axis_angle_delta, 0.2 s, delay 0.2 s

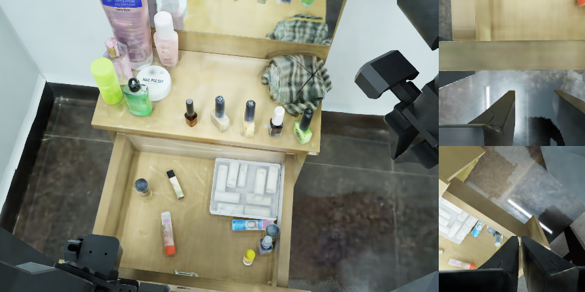R 187 -244 170, -7 10 -99, -77 -64 -1, 2. L 2 112 -36, 26 1 -97, 1 -100 -1, 25. Camera -75 -60 684, 43 6 -90, 14 -99 0

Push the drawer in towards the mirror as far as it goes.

right position: 0.0 0.0 0.0; rotation: -0.10 0.20 -0.97 0.1; gripper: 0.3
left position: 0.8 -0.1 0.1; rotation: 0.32 0.53 -0.78 0.2
